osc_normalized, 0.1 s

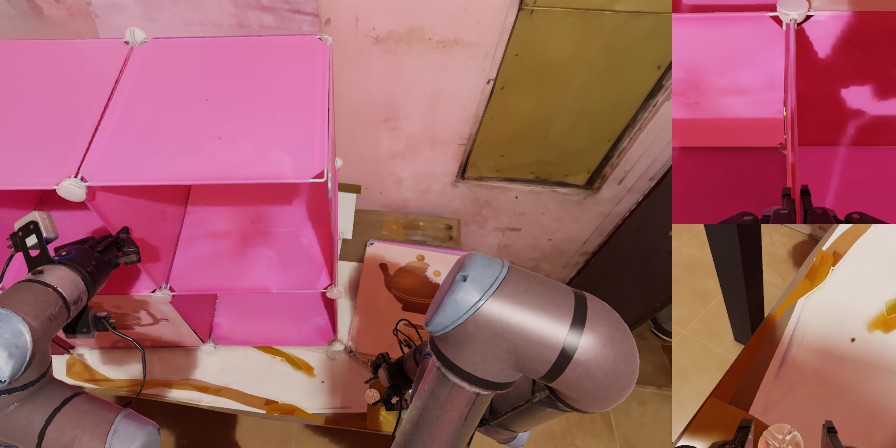R 308 -106 48, -21 48 -85, 91 42 1, 50. L 405 371 580, 81 11 -57, -13 99 0, 6. Camera 85 -34 1187, 53 6 -84, 11 -99 0

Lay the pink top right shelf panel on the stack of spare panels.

[0.007, 0.028, 0.120, 0.018, -0.069, -0.014, -0.13, 0.000, 0.000, 0.000, 0.000, 0.000, 0.000, 1.00]
